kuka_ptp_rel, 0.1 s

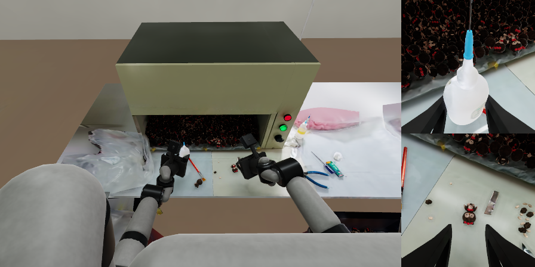R joints 14 23 -16 -117 4 49 -11, 507 -99 93, 60 33 -73, 45 -89 -3, 35. L joints 13 12 -6 -85 -2 -3 -19, 571 130 65, 86 -39 -34, -42 -91 -2, 40. Torso joints 720. Base. Camera 66 57 717, 69 0 -72, 0 -100 -1

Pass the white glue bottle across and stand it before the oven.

R: PTP_REL {A1 0.43, A2 -1.74, A3 -0.09, A4 0.63, A5 -0.19, A6 0.64, A7 1.47}
R: GRIP(35.6)
L: PTP_REL {A1 -0.37, A2 -0.59, A3 0.54, A4 1.75, A5 0.00, A6 -0.58, A7 0.41}
L: GRIP(34.1)
